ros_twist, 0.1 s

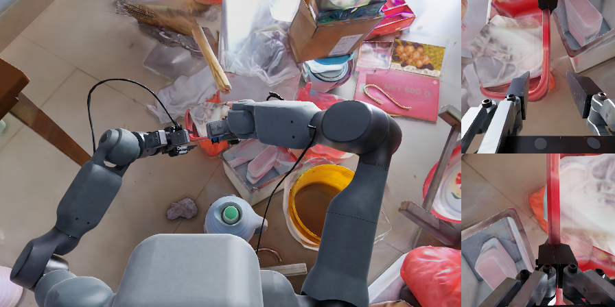R 564 -21 287, 29 18 -94, 92 22 33, 2. L 529 83 322, 40 -58 -71, -92 -23 -32, 41. Camera 39 -39 1431, 37 0 -93, 1 -100 0

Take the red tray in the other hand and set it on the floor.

right_twist: {linear: {x: 0.000, y: 0.000, z: 0.000}, angular: {x: 0.00, y: 0.00, z: 0.00}}
right_gripper: {position: 0.000}
left_twist: {linear: {x: 0.048, y: -0.074, z: -0.085}, angular: {x: 0.00, y: 0.00, z: 0.00}}
left_gripper: {position: 0.040}
